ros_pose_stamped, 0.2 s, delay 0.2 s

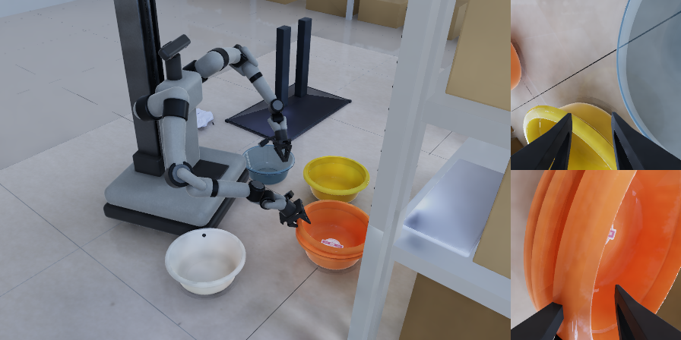R 554 -119 158, 62 25 -75, 69 28 66, 33. L 357 272 169, 32 -44 -84, -47 69 -54, 33. Camera 830 -1457 1333, -28 78 -56, 94 34 0
right_pose: {position: {x: 0.5539, y: -0.1188, z: 0.1578}, orientation: {x: 0.524, y: 0.774, z: 0.294, w: 0.200}}
right_gripper: {position: 0.0330}
left_pose: {position: {x: 0.3565, y: 0.2717, z: 0.1689}, orientation: {x: -0.285, y: 0.916, z: -0.269, w: 0.092}}
left_gripper: {position: 0.0333}

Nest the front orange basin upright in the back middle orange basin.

right_pose: {position: {x: 0.5311, y: -0.1256, z: 0.1861}, orientation: {x: 0.523, y: 0.777, z: 0.293, w: 0.194}}
right_gripper: {position: 0.0344}
left_pose: {position: {x: 0.3565, y: 0.2717, z: 0.1689}, orientation: {x: -0.285, y: 0.915, z: -0.269, w: 0.092}}
left_gripper: {position: 0.0339}
